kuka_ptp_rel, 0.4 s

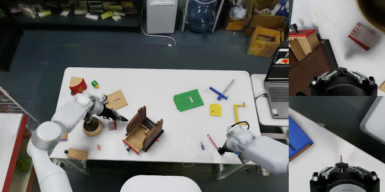R joints 54 29 -128 100 -87 33 2, 394 -377 53, 11 6 -99, -52 86 0, 3. L joints -15 -59 95 -45 90 -18 -56, 562 125 39, -2 -70 -71, 72 48 -50, 0. Camera 48 -13 1338, 46 3 -89, 3 -100 -2

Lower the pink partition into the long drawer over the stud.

R: PTP_REL {A1 12.57, A2 0.59, A3 -5.76, A4 3.84, A5 3.27, A6 4.20, A7 0.81}
R: GRIP(0.0)
